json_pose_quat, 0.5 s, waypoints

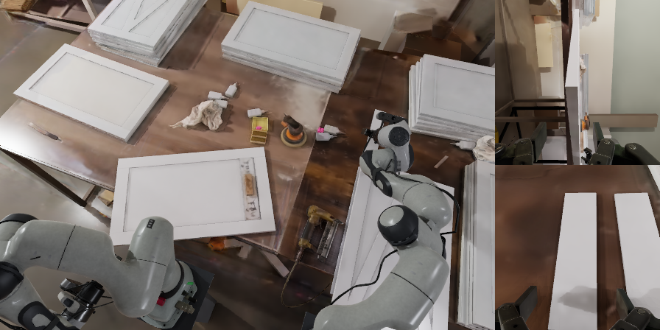R 901 -295 21, 58 1 -82, 0 -100 0, 88. L -3 542 7, 100 -10 0, 0 0 100, 56. Camera -43 -15 1203, 44 17 -88, 36 -93 0
{"right": {"position": [0.901, -0.295, 0.021], "rotation": [0.003, -0.953, -0.001, -0.303], "gripper": 0.088}, "left": {"position": [-0.003, 0.542, 0.007], "rotation": [0.523, 0.524, 0.476, 0.474], "gripper": 0.056}}

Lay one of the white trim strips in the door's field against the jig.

{"right": {"position": [0.902, -0.292, 0.007], "rotation": [-0.001, -0.954, -0.002, -0.299]}, "left": {"gripper": 0.055}}
